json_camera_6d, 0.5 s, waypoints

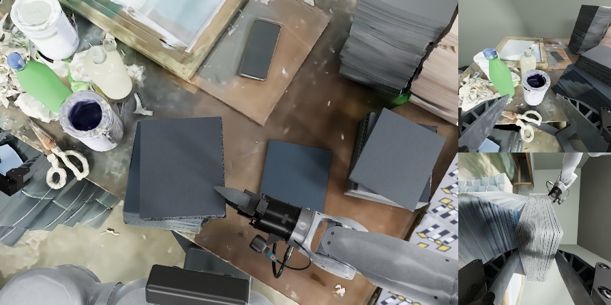R -18 76 795, -90 -41 12, -1 -25 -97, 48. L -394 -12 794, 44 -51 74, 85 50 -16, 83. Camera 1010, 0 -24 -97
{"right": {"position": [-0.018, 0.076, 0.795], "rotation": [-0.426, 0.877, -0.225, -0.015, -0.255, -0.967], "gripper": 0.048}, "left": {"position": [-0.394, -0.012, 0.794], "rotation": [0.288, -0.696, -0.657, 0.851, 0.501, -0.157], "gripper": 0.083}}

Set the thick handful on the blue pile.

{"right": {"position": [0.073, 0.031, 0.736], "rotation": [-0.426, 0.880, -0.209, -0.043, -0.251, -0.967], "gripper": 0.004}, "left": {"position": [-0.394, -0.012, 0.794], "rotation": [0.288, -0.696, -0.657, 0.851, 0.501, -0.157], "gripper": 0.083}}
